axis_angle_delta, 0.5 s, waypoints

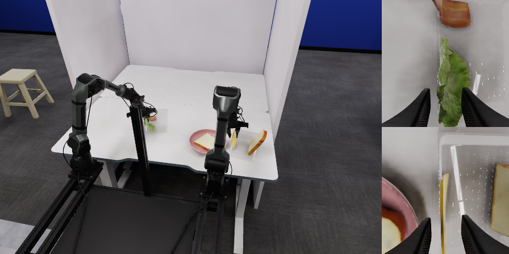R 329 -369 81, 6 -18 -98, -13 -98 17, 31. L 378 140 84, 40 -5 -92, 25 -96 16, 32. Camera -754 -336 912, 79 14 -59, 18 -98 0

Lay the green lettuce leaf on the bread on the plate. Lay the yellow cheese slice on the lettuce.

right position: 0.1 -0.1 -0.5; rotation: -0.03 -0.99 -0.11 0.8; gripper: 0.1
left position: 0.2 0.4 -0.3; rotation: 0.06 -0.05 1.00 0.7; gripper: 0.5
